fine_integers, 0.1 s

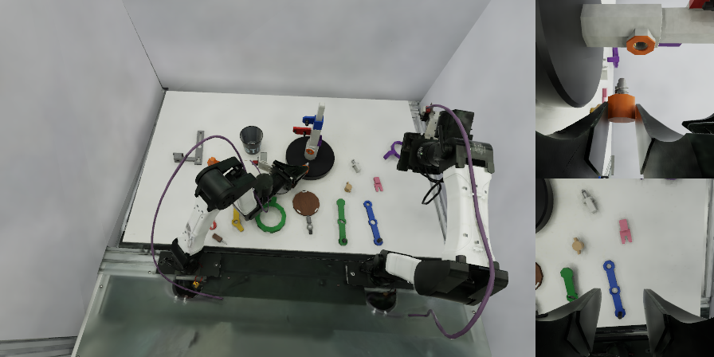R 268 -341 252, 56 -5 -83, -7 -100 1, 45. L 336 -55 79, 77 -63 -6, 3 -5 100, 25. Camera -159 42 930, 47 3 -88, 6 -100 0
26764,-34104,25221,29738,-986,9180,4509,33551,-5480,7930,15187,7010,6961,2536

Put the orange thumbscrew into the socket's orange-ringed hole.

26758,-34102,25213,29748,-980,9170,4596,34888,-5454,9397,14397,7363,6727,0
